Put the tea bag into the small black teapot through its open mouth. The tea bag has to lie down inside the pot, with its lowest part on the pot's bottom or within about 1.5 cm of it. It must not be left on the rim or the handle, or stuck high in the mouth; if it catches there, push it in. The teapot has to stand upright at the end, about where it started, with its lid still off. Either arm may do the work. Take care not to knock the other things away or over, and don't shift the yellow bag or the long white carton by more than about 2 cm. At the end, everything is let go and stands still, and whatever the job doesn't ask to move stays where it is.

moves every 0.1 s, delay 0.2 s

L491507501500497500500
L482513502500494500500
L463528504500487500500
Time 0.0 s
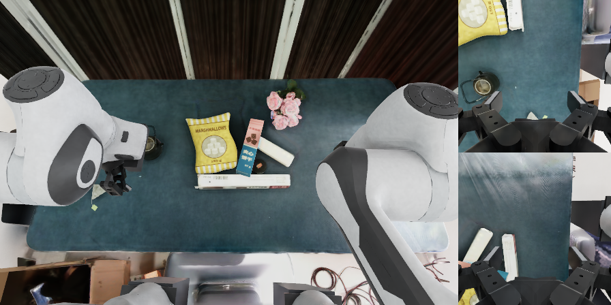C566 R563649294501600497496497400085e559560178 L437645302498600501495501400085e433561183

L448541505500481500500
L436554506499474500500
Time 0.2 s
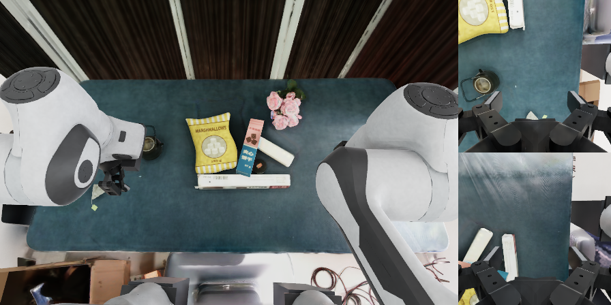C566 R563649294501600497496497400085e559560178 L435646302499600502498502400085e434561183

L431560506498469500500
L430564507498465500500
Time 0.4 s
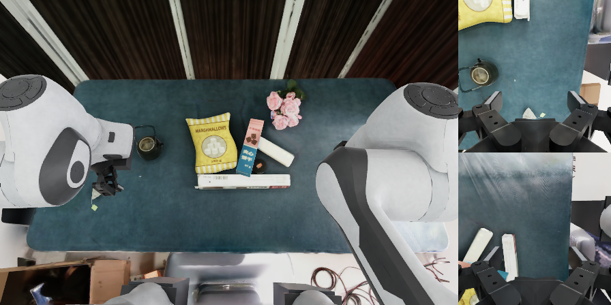C566 R563649294501600497496497400085e559560178 L427651303499600503507503400085e435560185

L431565508497462500500
L433567508497461500500
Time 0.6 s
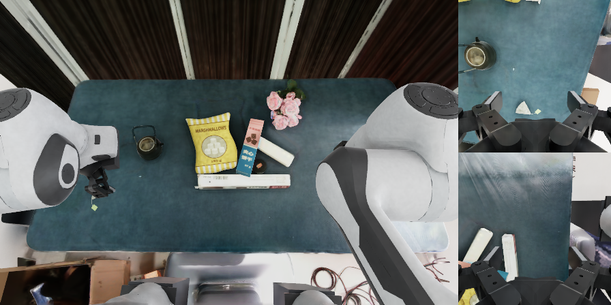C566 R563649294501600497496497400085e559560178 L417659304500600503523503403085e436558190

L434568508497460500500
L436572509496461501500
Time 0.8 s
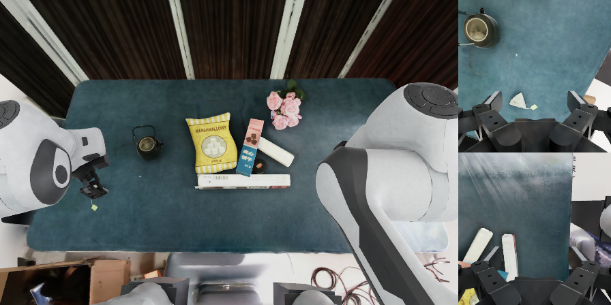C566 R563649294501600497496497400085e559560178 L407667305501600503542503409085e436555199

L438574509496462500500
L447572511496467500500
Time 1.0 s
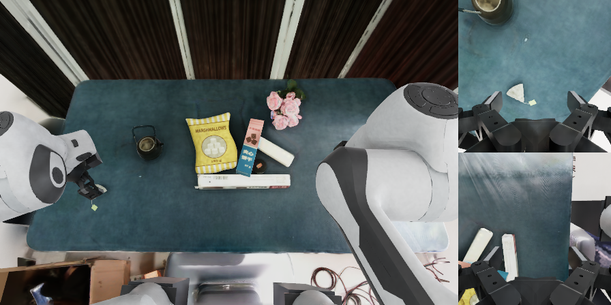C566 R563649294501600497496497400085e559560178 L397677305500600503559502419085e434553209

L456571511497470499500
L471560510498476499500
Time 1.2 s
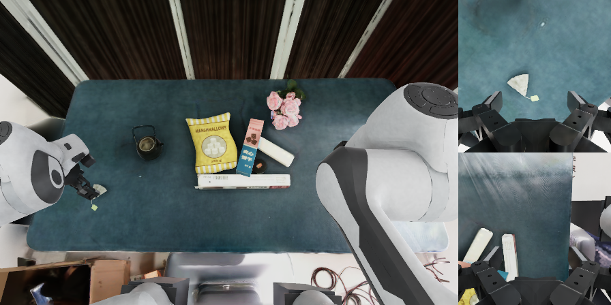C566 R563649294501600497496497400085e559560178 L388686305500600502573502431085e430553220

L482550509498482499500
L490533507498488500500
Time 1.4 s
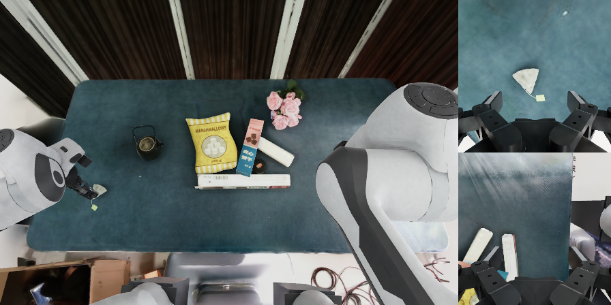C566 R563649294501600497496497400085e559560178 L382695306500600501582501442085e426554231

L495519506499493500500
L497509506500495500500
